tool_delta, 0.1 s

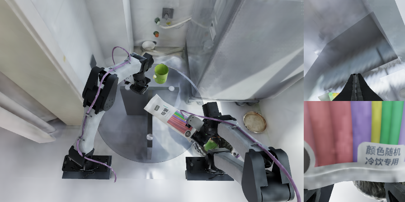R 252 838 240, -10 99 10, 63 -1 78, 71. L -39 828 471, 7 99 -10, 58 4 82, 0. Camera 859, 2 89 45, 100 -2 0

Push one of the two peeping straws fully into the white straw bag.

R500500500500500500499 L501502475495500501500
